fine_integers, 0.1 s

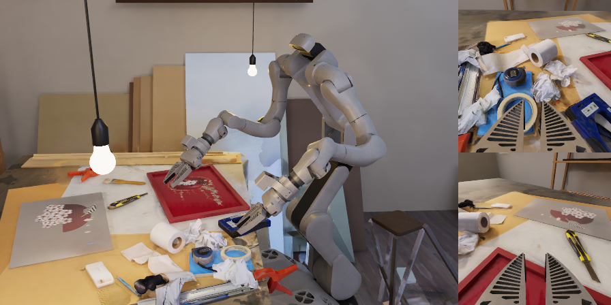R 636 19 106, 76 37 -53, 44 -90 1, 38. L 488 463 100, 69 -21 -70, -29 -96 0, 30. Camera 982 1685 855, -32 -88 -34, -94 34 0
63585,1928,10613,-25142,-5844,-13885,3816,48835,46347,9978,27641,-4072,11672,3046

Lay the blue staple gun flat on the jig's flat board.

63384,2222,10497,-25142,-5846,-13872,3934,48844,46360,9955,27640,-4094,11672,3214
